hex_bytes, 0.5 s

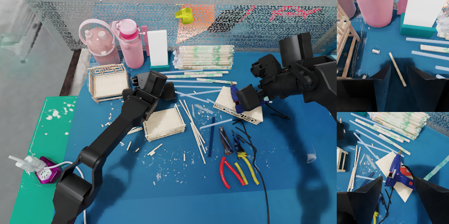R 264 556 290, -20 91 36, 88 1 47, 56. L -72 704 375, -3 72 70, 99 -8 13, 29. Camera 720, 0 93 37, 100 0 0

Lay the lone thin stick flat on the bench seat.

8008008008008008005A17EA7F28217F580D7F9E3D
